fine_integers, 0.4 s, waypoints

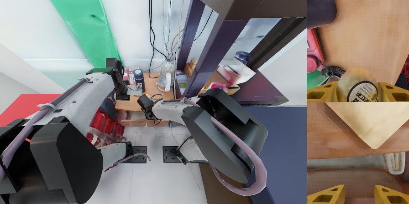R 232 7 357, 32 -1 -95, 0 -100 1, 28. L 316 165 493, 39 -1 -92, -92 -2 -39, 34. Camera 0 5 914, 52 0 -85, 0 -100 -1
23170,653,35710,30902,-14,5066,2753,31605,16523,49262,-20233,19831,-4237,3421

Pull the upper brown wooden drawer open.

22870,692,33045,30911,-49,5126,2798,31608,16522,49262,-20219,19837,-4211,3162
